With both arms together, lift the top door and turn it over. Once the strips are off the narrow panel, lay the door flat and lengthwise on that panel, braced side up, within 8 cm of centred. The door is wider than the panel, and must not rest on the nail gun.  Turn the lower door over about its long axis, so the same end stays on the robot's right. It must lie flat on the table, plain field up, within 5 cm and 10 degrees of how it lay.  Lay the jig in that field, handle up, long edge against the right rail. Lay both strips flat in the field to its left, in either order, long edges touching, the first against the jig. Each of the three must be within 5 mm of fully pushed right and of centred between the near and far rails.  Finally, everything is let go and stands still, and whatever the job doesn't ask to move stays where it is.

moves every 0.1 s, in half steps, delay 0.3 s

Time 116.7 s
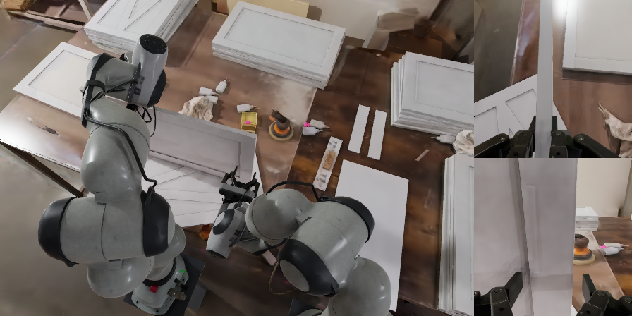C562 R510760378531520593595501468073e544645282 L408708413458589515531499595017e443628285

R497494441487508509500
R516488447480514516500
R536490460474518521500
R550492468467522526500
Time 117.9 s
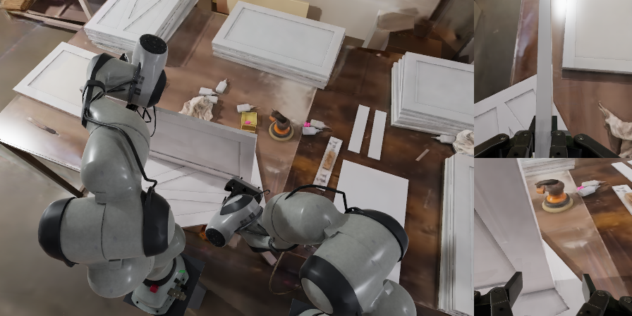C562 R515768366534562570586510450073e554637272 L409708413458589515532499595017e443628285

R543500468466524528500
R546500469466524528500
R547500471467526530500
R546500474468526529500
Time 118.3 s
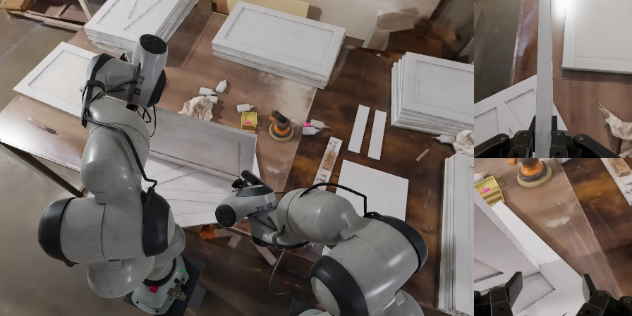C562 R520772362530580551578510438073e558635270 L409708413458589515532499595017e443628285

R546500474468526529500
R543500473468524527500
R541500473468524529500
R533496479471526530500
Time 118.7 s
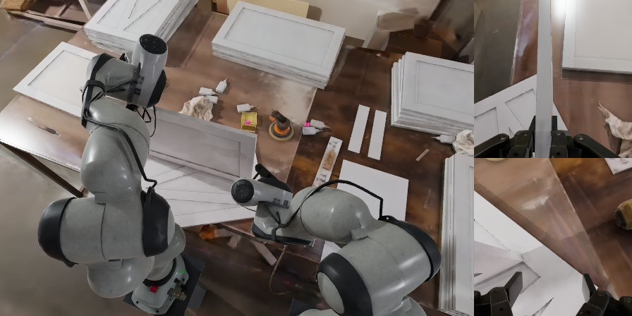C562 R525775358522593530569507428073e562634269 L409708413458589515532499595017e443628285

R526494484474526533500
R517490494479528536500
R511488500481528540500
R501484508485528540500
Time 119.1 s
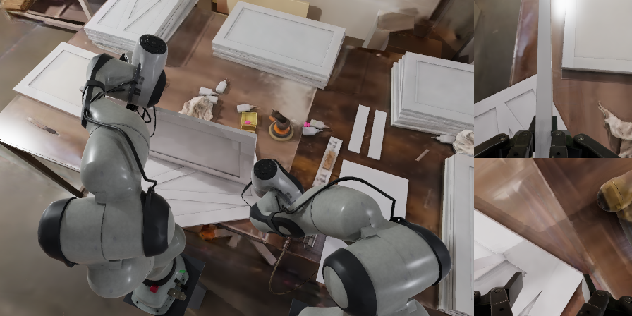C562 R529777355508599510560504420073e565634269 L409708413458589515532499595017e443628285

R493482516489528543500
R485480523489528545500
R478480528490528547500
R475480531491528549500
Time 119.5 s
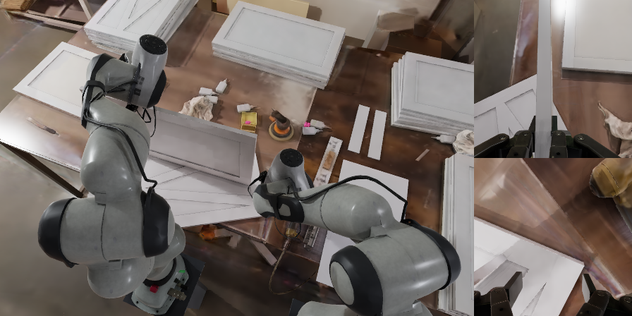C562 R531776355488599502548508413073e568634268 L409708413458589515532499595017e443628285

R474480533492528550500
R473480536490528551500
R472480539490530553500e573524534
R471478541490530553500e579528534
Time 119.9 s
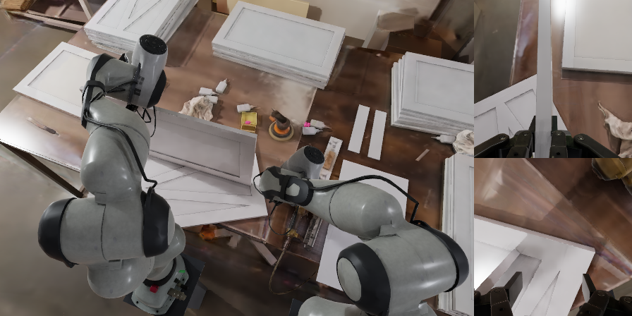C562 R530774358468595502534514407073e572634269 L409708413458589515532499595017e443628285

R469478542491530555500
R469476542492528557500
R469474542492528557500
R470472544492528557500
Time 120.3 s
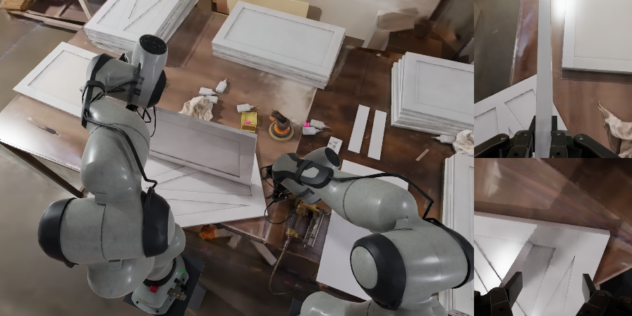C562 R528772362448585505518516403073e579636272 L409708413458589515532499595017e443628285

R470470544493530559500
R472468545494530558500
R472466545494530558500
R475466546494530558500
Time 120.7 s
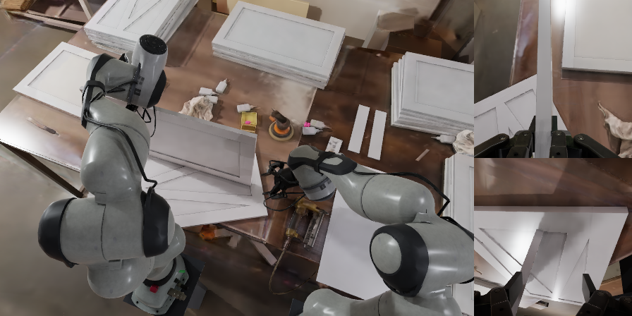C562 R525770365430571510501515401073e590641276 L409708413458589515532499595017e443628285

R476464548494530558500
R464468552494530558500
R454472554494530556500
R460476546495522543500
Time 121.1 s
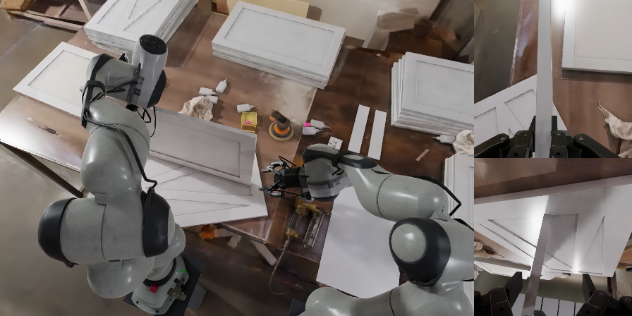C562 R523768369417553518485510402073e602648279 L409708413458589515532499595017e443628285

R460484541496516529500
R463488538499512520500
R466490534498510511500
R467494530498508507500
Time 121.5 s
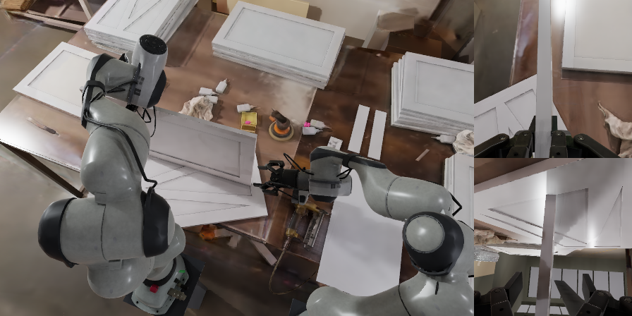C562 R517766374410535526473503404073e611657283 L409708413458589515532499595017e443628285

R470496527498508505500
R473498523498508505500
R474498523498508505500
R477500524498508507500
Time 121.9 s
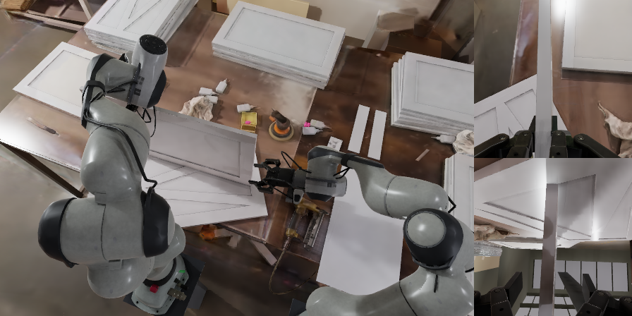C562 R513766376409531528471502404073e614662286 L409708413458589515532499595017e443628285

R479500523498508507500
R485498521498508507500
R490498519498508505500
R494496517498506505500
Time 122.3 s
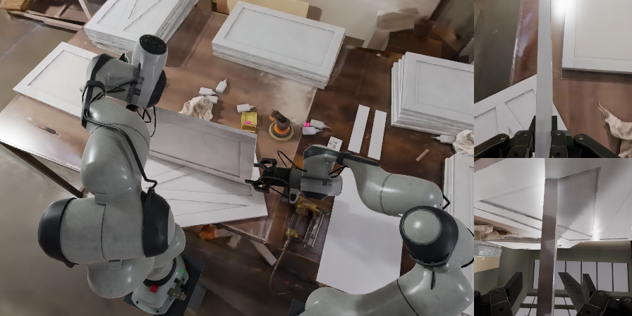C562 R509767378409531528471502404073e613664288 L409708413458589515532499595017e443628285

R496494517498506505500
R496494517498506505500
R495494515498506505500
R494496513498506505500
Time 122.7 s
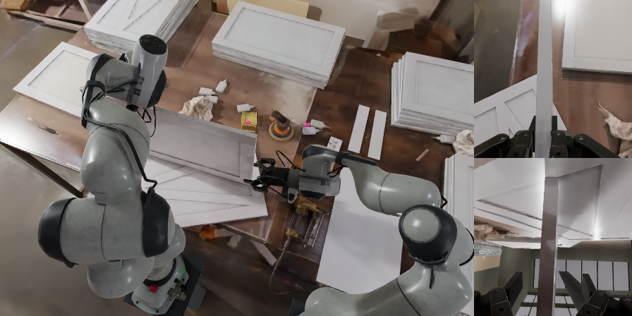C562 R509767378409530528471502404073e613665289 L409708413458589515532499595017e443628285

R495498508
R498500505
hold
hold
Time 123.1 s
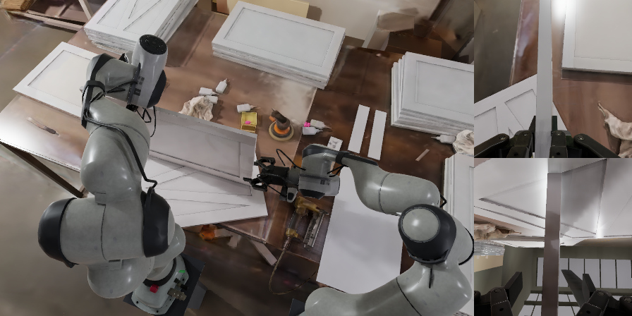C562 R508767380409529530469501405073e613665289 L409708413458589515532499595017e443628285

hold
hold
hold
hold
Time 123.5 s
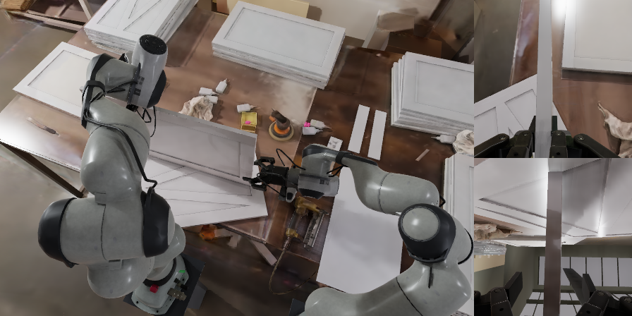C562 R508767380409528531468500405073e613666290 L409708413458589515532499595017e443628285

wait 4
R501498497499500498460
R501498497499500498460
R501498497499500498460
R501498497500500500460
R503498497500500500460
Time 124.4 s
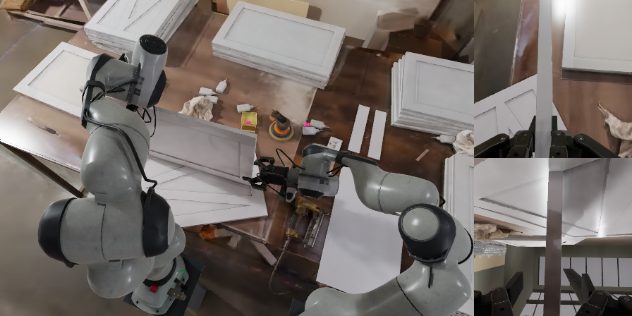C562 R508767380409529531468500405063e613666290 L409708413458589515532499595017e443628285

R503498497500500500471
R503500497500500500484
R503500497500500500484
R503498497500500500484
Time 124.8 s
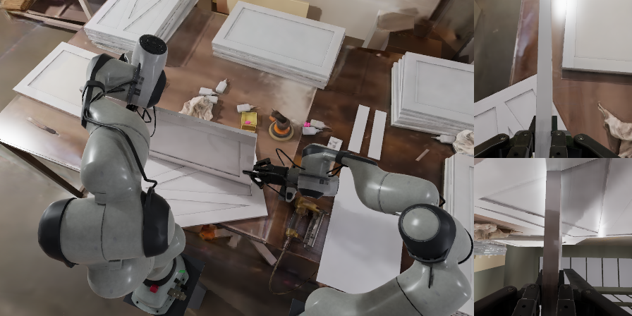C562 R508767380409529531468500405017e613666289 L408708413458589515531499595017e443628285

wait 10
R506488498 L502494499
R509478496500500496490 L504488500
R518458491502502493490 L508474499500502496490
R525438488501502491490 L513462499502504493490
R500500500500500500490 L500500500500500500490
R500500500500500500490 L500500500
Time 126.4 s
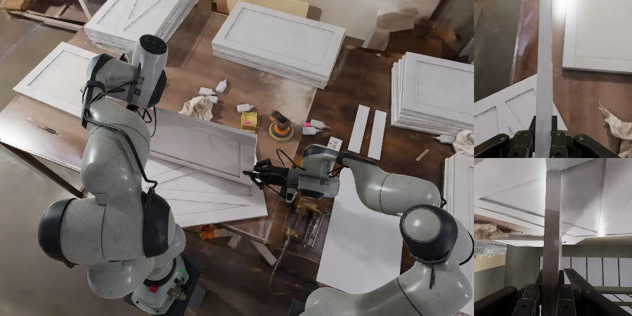C562 R508766379409529531467500405017e614666288 L409708413458589515531499595017e444628285

R491510505 L495502504
R492506507 L493500503
R491502510 L491500504
R492500512 L491500504
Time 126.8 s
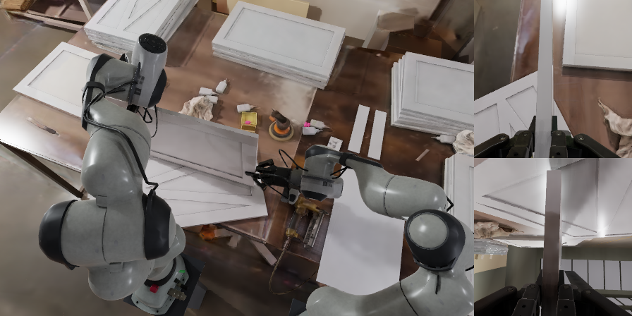C562 R510764377410530532467501406017e614662285 L410707412459590515532499595017e444628284

R492500512 L491500504
R492500512e473488513 L491500504
R492500512e448470516 L491500504
R494500511e425452516 L491500504
R495494510e407438510 L489498504
R497488510e396430504 L490496506
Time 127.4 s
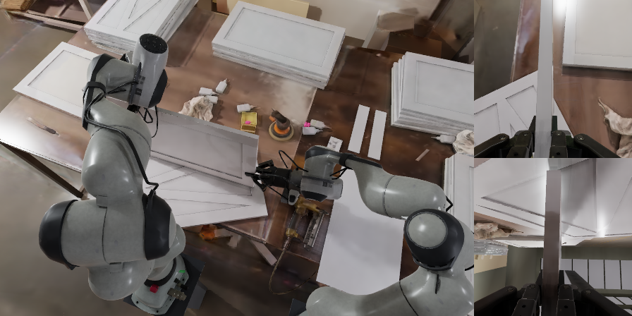C562 R510765377410529532466501406017e612662286 L410707412459590515532499595017e444628284

R498484507e394432498 L490496506
R499486503e412446495 L492496507
R497490499 L496498506
R499496496 L500498506
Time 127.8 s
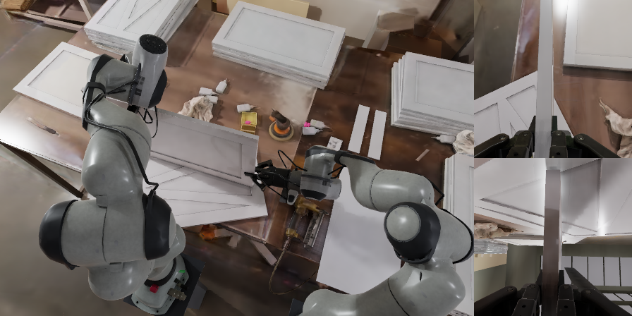C562 R510766378410528532467501406017e603656289 L410708412459590514531499595017e444628284

R500504494498500507490 L507500506
R501508491498500507490 L509502507
R502510493498500507490 L511502506
R501510497 L509502507
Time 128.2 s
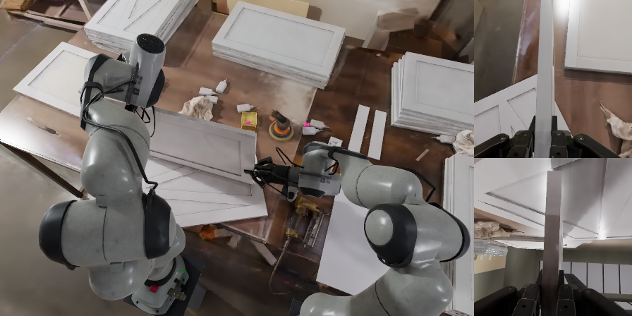C562 R509763379411532532467503406017e592649287 L408707412458590514530499595017e444628284

R500510500 L507502506
R499508503 L504502505
R499508503 L504502505
R500506504 L502500506
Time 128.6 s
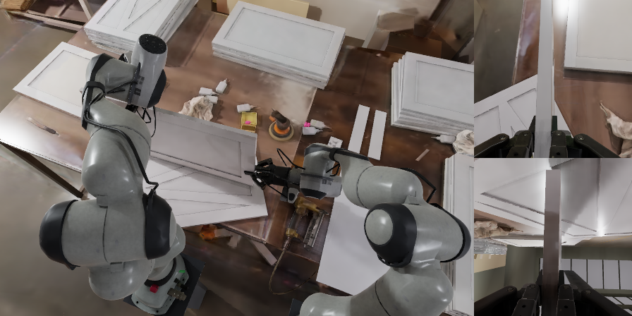C562 R509763378410530531467501406017e592650287 L409707412458589514531500595017e444628284

R500504504 L500500506
R498502505 L500500504
R498500505 L498500505
R498500505 L498500505
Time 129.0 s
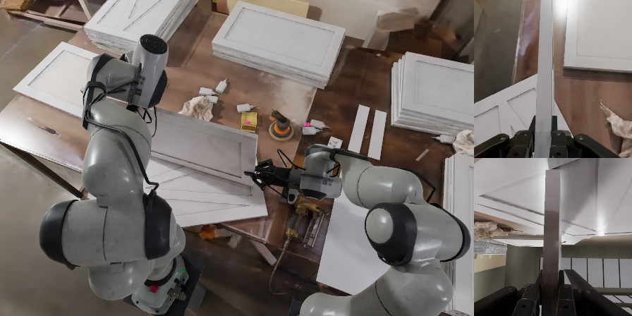C562 R509764378410529531467500406017e593650288 L409707412458589514532500595017e444628284

R500500504 L498500505
R500500504 L500500504
L500500504
hold
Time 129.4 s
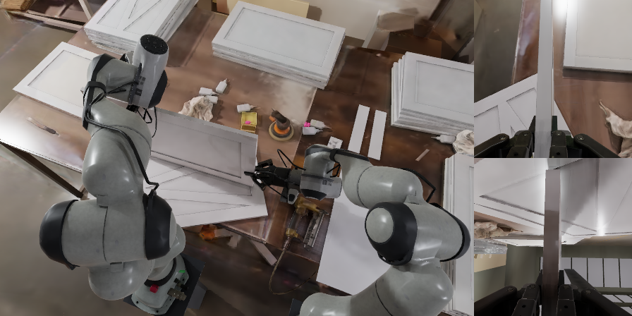C562 R509764378410529532467500406017e593651288 L409707412458589515532499595017e444628284

hold
hold
hold
R501496497 L501494502
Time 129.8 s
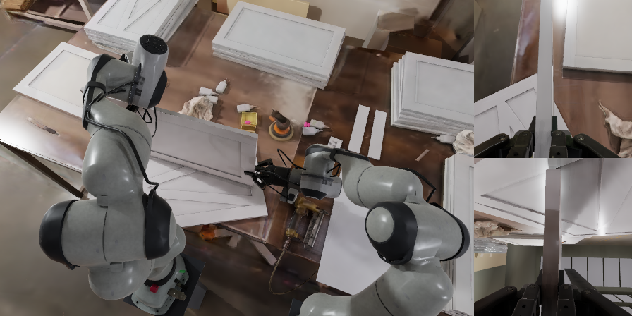C562 R509764379410529532467501406017e593651288 L409707412458589515531499595017e444628284

R503492497 L503486501499500498490
R504486494499500498490 L503480501
R506480493 L504474500500502496490
R512470491500502496490 L509466501
R515460488500502494490 L513460499500504496490
R523442482499504492490 L521446498502506493490
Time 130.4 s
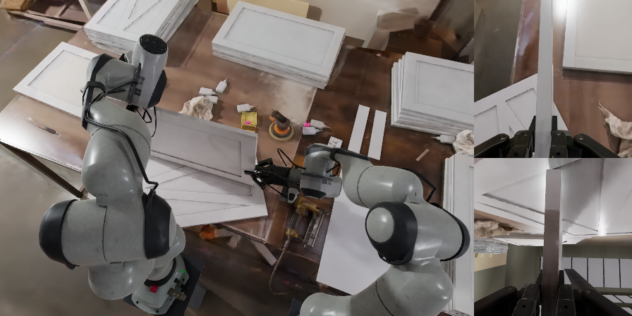C562 R509764379410529532467501406017e593651288 L409707413458589515531499595017e444628285

R531424475500504489490 L527434498501506491490
R536408467498506488490 L535424495500508489490
R540396459497506486490 L539414491499510487490
R535402457496506489490 L538416487500510489490
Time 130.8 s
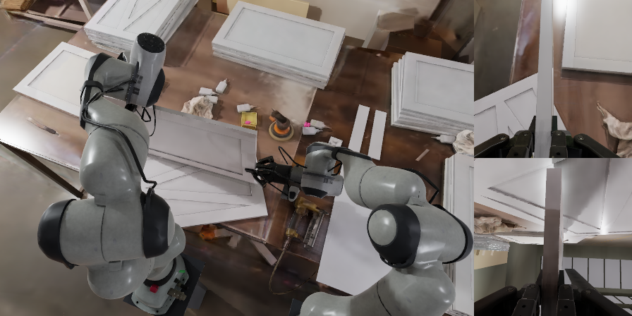C562 R511760380410529533466504406017e593649286 L409706413459590516531497595017e443628285

R537402451496506489490 L542414482500510489490
R541406450496506489490 L547410478500510489490
R543408449496506489490 L553406475499512487490
R546408448496508489490 L558404473501512487490
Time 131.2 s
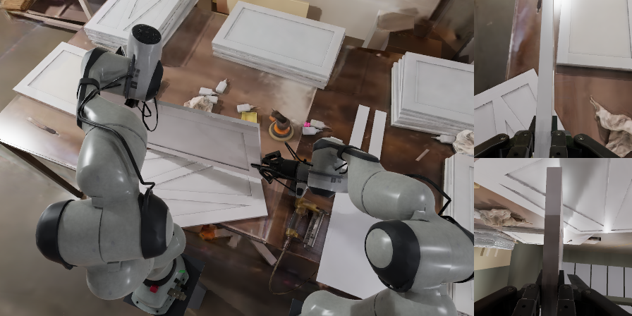C562 R516748379413533536464507407017e586639275 L412701415464592517532495595017e443628284

R550408446495508487490 L561402470501512487490
R552410446495508487490 L565404469504512488490
R558412444498510488490 L569406467504512488490
R561414442498510488490 L572410466503512486490
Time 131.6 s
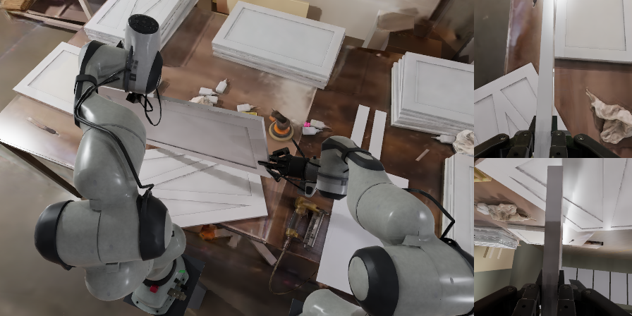C562 R523736376415536538463508408017e573632262 L416696415468593517534495594017e442628284

R563416441498508490490 L574412465503512486490
R566414443498508490490 L576416464503512486490
R568414442499508492490 L576418464503514486490
R568416442499508492490 L576420464503514486490
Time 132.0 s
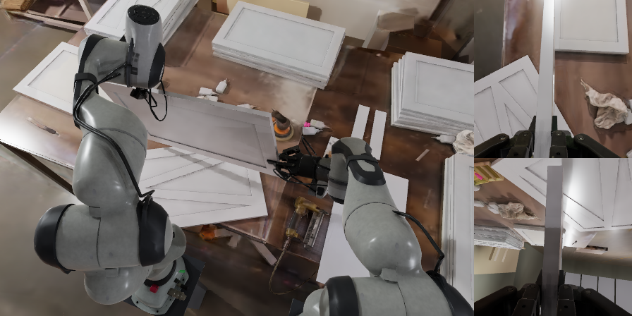C562 R530726371418540541460510409017e559629249 L423690414473595518537493593017e443628282

R569416439500508494490 L578422463503514486490
R568418437500510496490 L580424463503514486490
R566422438500510496490 L576426464505514485490
R551436448499508498490 L560432466504512488490
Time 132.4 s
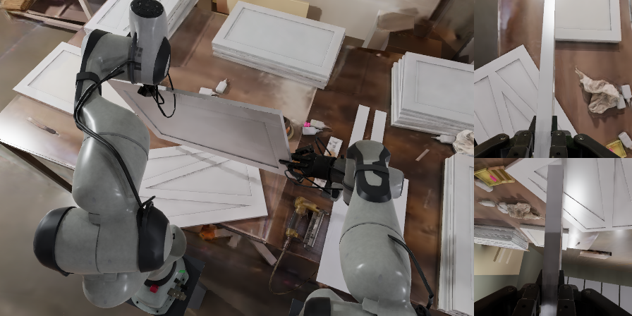C562 R539716366421543543458513410017e549629239 L432685412479596519539491592017e443628280

R544444453499508498490 L554434468505512490490
R538450455500508500490 L548436469505512490490
R537452458500508500490 L546438469505512490490
R535454458498508501490 L544440470505512492490
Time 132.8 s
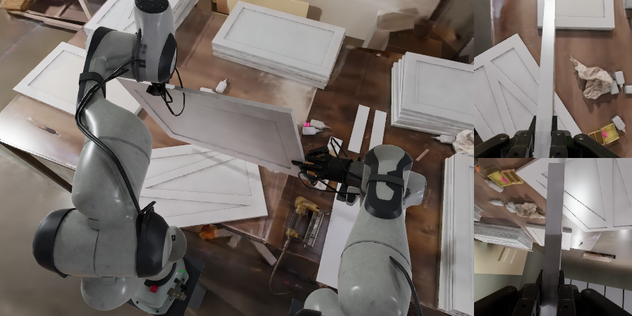C562 R547708361423544546456516411017e544631233 L441682411484597519541489590017e443629279

R532456462498508501490 L542440469505510492490
R529458463498506501490 L538440470506510493490
R527460464498506501490 L534440472504510494490
R526462467498506501490 L534442472504510494490
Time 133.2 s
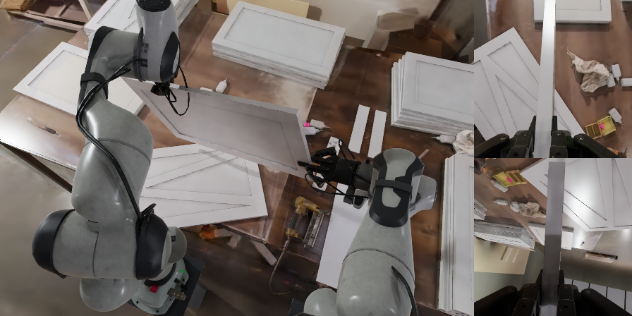C562 R551705358423543547455517412017e542632231 L445681410487597520542487590017e443629278

R526464467498508501490 L534442472504510494490
R526464467498508501490 L532442473506510493490
R522468468496508501490 L528444472505510496490
R519470471496506501490 L524444474505508496490
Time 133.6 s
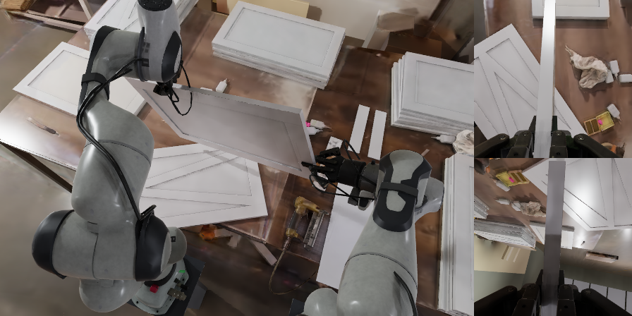C562 R553702357424543548455518413017e541632230 L448681409489597520543487589017e443629278

R515472473496506501490 L520444473505508496490
R514474475496506501490 L520446473505508496490
R514474475496506501490 L520446475505508496490
R514474475496506501490 L517450476505508496490
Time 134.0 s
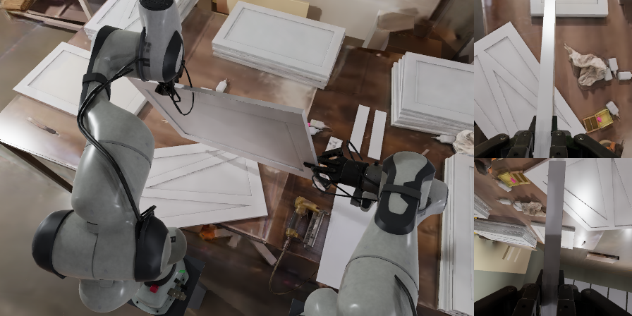C562 R554702356424543549455518413017e540632229 L449680409490597520544486589017e443629277

R509478479496506501490 L512464480504506499490
R503484486 L504482488
R500492494 L497500499
L495512504
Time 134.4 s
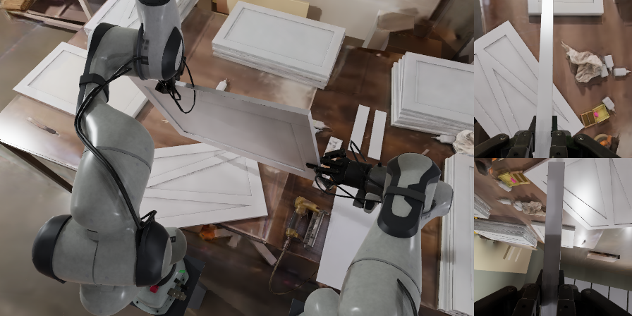C562 R556700354424543549454517413017e539633228 L451674407492597522545484588017e443629275

L497516508
R500500506 L497514508
R501500508 L497510508
R501498508 L497506510
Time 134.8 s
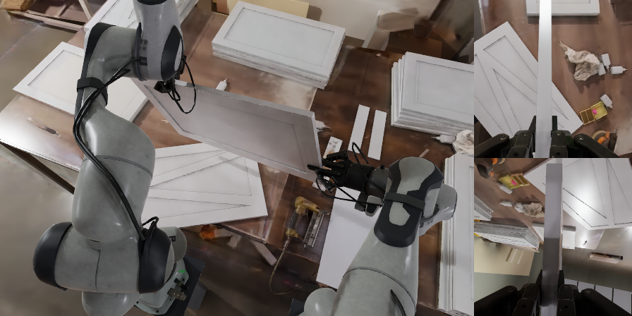C562 R556698352425544550452516414017e536634226 L452672405492597523546483587017e444630273

R501498508 L497504510
R501498508 L499502509
R501498508 L498500507
R501498508 L498498507
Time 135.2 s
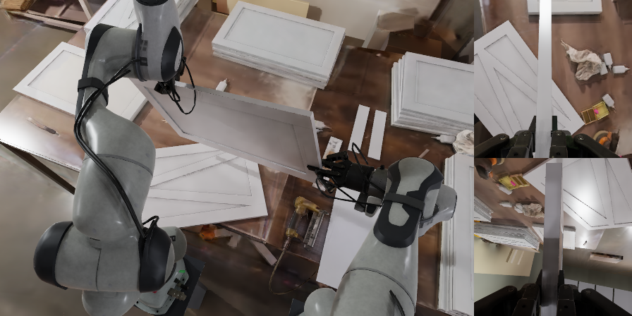C562 R556698352425544550452516414017e536634225 L452673405492597522546484587017e444630273

R501498508 L498496505
R500498506 L497496503
R500498506 L497496503
R500500504 L496496501
